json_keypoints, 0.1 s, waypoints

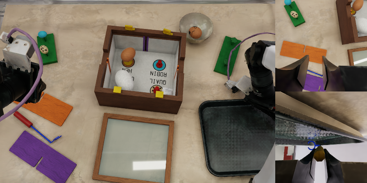R 259 -434 49, -40 -39 -83, 70 -71 0, 17. L 310 270 202, 73 -21 -65, -27 -96 0, 30. Camera 0 2 855, 40 0 -92, -1 -100 0
{"right": {"points": [307.2, -387.2, 148.5, 246.4, -421.1, 49.1, 272.2, -447.3, 49.0]}, "left": {"points": [222.3, 295.1, 279.6, 303.7, 246.3, 202.1, 317.0, 294.2, 201.9]}}

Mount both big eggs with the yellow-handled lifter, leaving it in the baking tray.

{"right": {"points": [306.9, -386.9, 148.5, 240.2, -414.8, 49.0, 278.3, -453.5, 49.2]}, "left": {"points": [219.6, 293.9, 274.7, 302.9, 248.5, 197.2, 314.3, 296.7, 197.0]}}
